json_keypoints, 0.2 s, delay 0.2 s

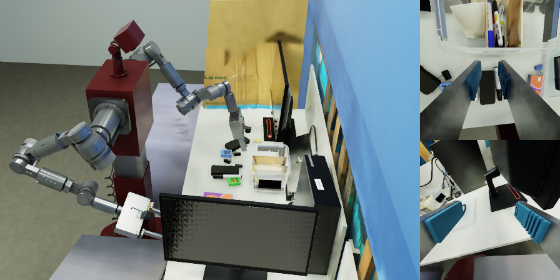R 227 -385 163, 93 0 -36, -12 -94 -32, 74. L 486 153 154, 30 -10 -95, 1 -99 11, 24. Camera 503 -1498 1314, -9 82 -56, 99 10 0
{"right": {"points": [115.5, -385.2, 206.4, 232.9, -340.6, 177.5, 221.6, -429.1, 147.9]}, "left": {"points": [450.3, 164.3, 267.5, 486.5, 130.7, 155.9, 485.9, 174.8, 151.2]}}

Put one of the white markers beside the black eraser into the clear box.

{"right": {"points": [115.4, -385.1, 206.4, 232.9, -340.7, 177.6, 221.5, -429.1, 147.8]}, "left": {"points": [440.9, 189.0, 183.1, 480.2, 166.0, 69.9, 478.4, 209.6, 68.9]}}
